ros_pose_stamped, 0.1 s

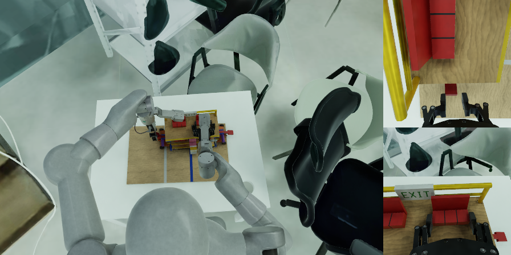R 518 -117 152, 87 -4 -49, -1 -100 7, 59. L 515 99 110, -1 -7 -100, -100 -5 2, 26. Camera 18 -35 1278, 40 -2 -92, -7 -100 -1
right_pose: {position: {x: 0.5179, y: -0.1173, z: 0.1522}, orientation: {x: 0.862, y: 0.011, z: 0.506, w: 0.032}}
right_gripper: {position: 0.0594}
left_pose: {position: {x: 0.5151, y: 0.0989, z: 0.1105}, orientation: {x: 0.725, y: -0.688, z: 0.021, w: 0.030}}
left_gripper: {position: 0.0263}

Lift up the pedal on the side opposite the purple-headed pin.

right_pose: {position: {x: 0.5064, y: -0.1178, z: 0.1594}, orientation: {x: 0.864, y: 0.012, z: 0.502, w: 0.032}}
right_gripper: {position: 0.0706}
left_pose: {position: {x: 0.5069, y: 0.0960, z: 0.1244}, orientation: {x: 0.773, y: -0.631, z: 0.037, w: 0.058}}
left_gripper: {position: 0.0000}
